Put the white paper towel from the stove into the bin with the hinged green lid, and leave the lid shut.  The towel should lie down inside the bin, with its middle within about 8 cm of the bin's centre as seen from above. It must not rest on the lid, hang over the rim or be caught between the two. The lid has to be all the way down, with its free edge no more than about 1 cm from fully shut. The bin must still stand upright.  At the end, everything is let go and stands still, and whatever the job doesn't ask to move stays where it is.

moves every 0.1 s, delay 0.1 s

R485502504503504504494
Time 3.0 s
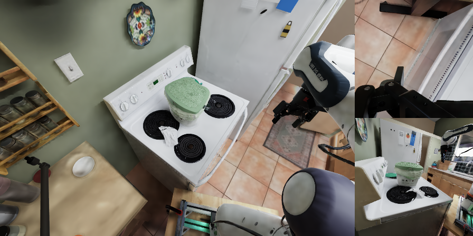C553 R617635337482596478402484512087e570567248

R471503509506508508494
R464503511508510509495
R458503511510512510494
R453502511511513510494
R455502509510512510494
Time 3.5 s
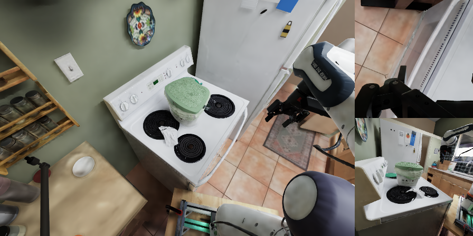C553 R606637342470594487406473520074e569567245

R453502509511513510494
R451502510511514511494
R455502509510513510500
R453502508510514510495
R451502509511514511495
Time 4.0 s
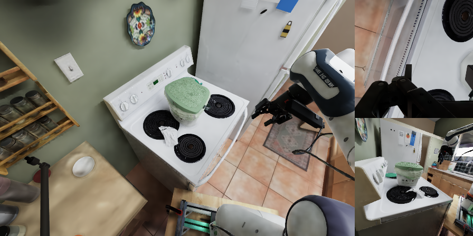C553 R591638346457590503414458529067e567568237

R455502508510513510500
R453502508510514511494
R452502508511514511494
R456502507510513511495
R455502507510514511494
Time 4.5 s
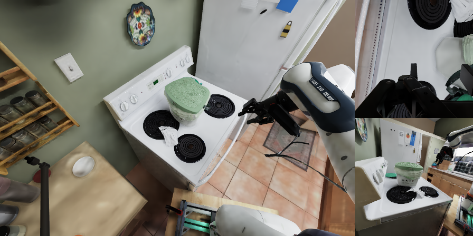C553 R575640351446582520426443535056e565569227

R453502508510515512494
R457501507509513510500
R456501506509513511494
R455501507510514511494
R459501507509514511500
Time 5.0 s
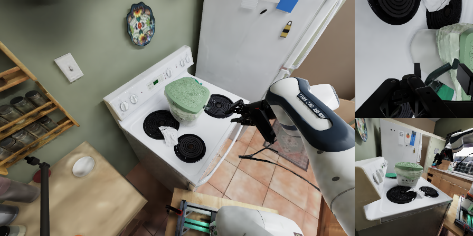C553 R559641356440571537440429537044e563572219

R458502506509514511494
R459501506509514511494
R462501505509513510500
R473500502506509507500
R479500501506507506494
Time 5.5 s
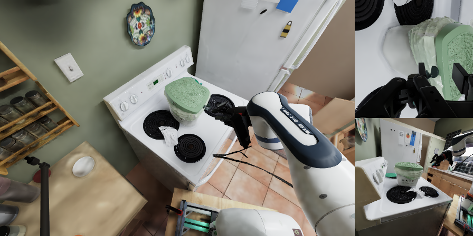C553 R544643360438559552455419538038e564575213

R483498502506506505494
R483498503506506505500
R484499502505505504500
R486499501505504503500
R489499501505504502500
